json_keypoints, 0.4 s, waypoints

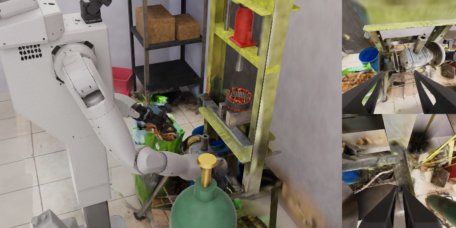R 634 -214 683, 59 -16 -79, -20 -98 5, 14. L 488 130 901, 83 -15 -54, -18 -98 0, 71. Base. Camera -177 -1455 2160, 31 76 -56, 92 -38 0
{"right": {"points": [563.5, -194.7, 778.1, 637.3, -197.5, 681.9, 630.4, -231.0, 683.7]}, "left": {"points": [389.1, 148.0, 966.1, 480.3, 85.6, 901.1, 496.6, 174.7, 901.5]}, "base": [0.0, 0.0, 0.000]}

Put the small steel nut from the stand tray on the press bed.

{"right": {"points": [515.0, -196.8, 908.4, 602.9, -195.0, 826.1, 602.0, -215.0, 827.1]}, "left": {"points": [389.0, 148.1, 965.9, 480.2, 85.1, 900.9, 496.7, 175.3, 901.4]}}
